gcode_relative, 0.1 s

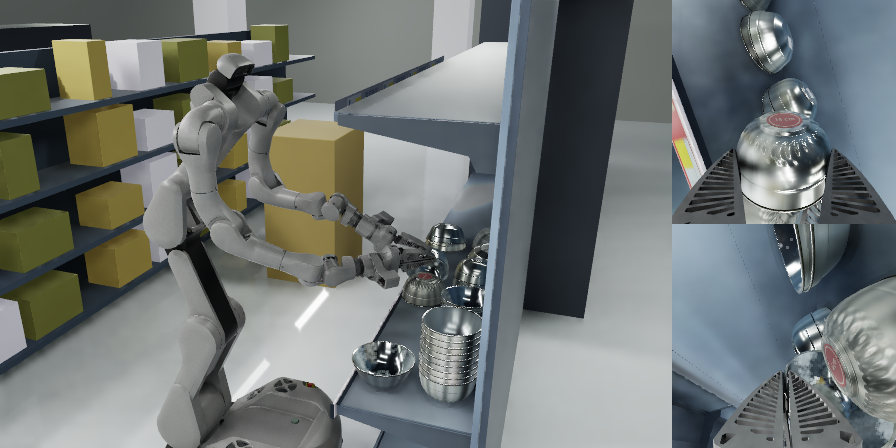R 620 120 132, 78 63 -1, -19 23 -95, 4. L 580 167 93, 88 2 -47, 46 -30 84, 117. Base. Camera 945 -1666 898, -32 88 -34, 94 34 0

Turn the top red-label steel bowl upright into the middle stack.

T1 G91 G1 X-0.9 Y6.1 Z11.8 A-1.9 B-0.8 C0.2 S0.0
T2 G91 G1 X-0.4 Y4.5 Z9.6 A-2.0 B-0.7 C0.2 S96.0
